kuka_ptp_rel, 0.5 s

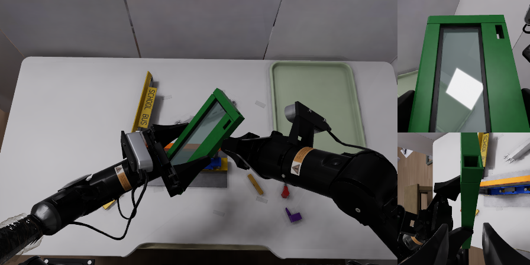R joints 43 66 -74 10 54 50, 224 -62 384, 43 62 -66, 0 -73 -68, 29. L joints -34 80 -30 37 -54 -48, 253 10 313, 45 -89 3, -83 -40 40, 93. Camera 32 2 929, 37 0 -93, 2 -100 1

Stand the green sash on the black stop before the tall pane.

R: PTP_REL {A1 0.08, A2 0.90, A3 1.16, A4 0.30, A5 -1.81, A6 -0.60}
R: GRIP(27.8)
L: PTP_REL {A1 0.02, A2 -0.05, A3 -0.05, A4 0.18, A5 0.28, A6 -0.16}
L: GRIP(51.5)
